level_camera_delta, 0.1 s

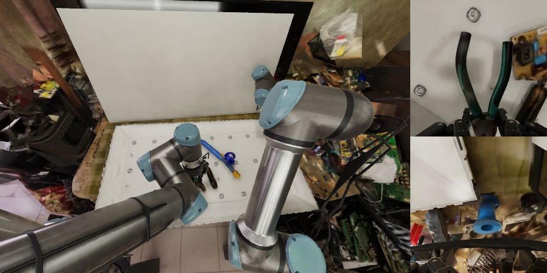R 512 649 658, 74 67 -8, 12 0 99, 88. L 10 690 235, 12 98 -13, 73 0 69, 39. Camera 751, 6 82 57, 100 -7 0

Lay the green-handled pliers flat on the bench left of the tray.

R500500500500500500500 L501491501500496500461
